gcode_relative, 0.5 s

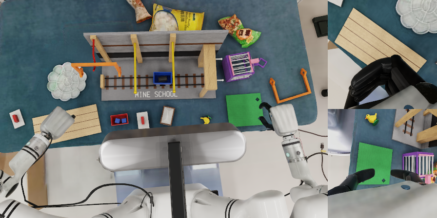R 291 -376 149, 35 39 -85, 91 8 41, 30, tips 1 99 120, -13 126 147, -18 70 92, -34 75 80, -51 77 69. L 327 380 114, 5 15 -99, 67 -74 -8, 35, tips -1 95 121, 17 128 146, 20 69 88, 37 74 78, 53 78 69. Camera 193 3 1127, 15 -1 -99, -10 -100 0

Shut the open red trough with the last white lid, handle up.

T1 G91 G1 X0.0 Y0.0 Z0.0 A0.0 B0.0 C0.0 S34.7
T2 G91 G1 X5.7 Y84.4 Z-28.0 A-0.3 B-7.9 C24.1 S47.1
T2 M100 (thumb) 0.4 -1.5 2.0
T2 M100 (index) 0.0 2.5 0.4
